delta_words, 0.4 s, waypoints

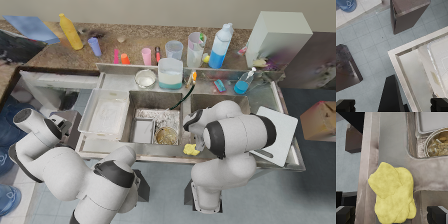R 178 1106 410, -25 91 -33, 6 35 93, 76. L -554 882 332, 0 100 0, 43 0 90, 78. Camera 1195, 0 87 50, 100 0 0

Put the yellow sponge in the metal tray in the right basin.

R left 24 down 32 near 20 tipaway 8 ccw 2 tipleft 2 open 2 L right 0 tipaway 0
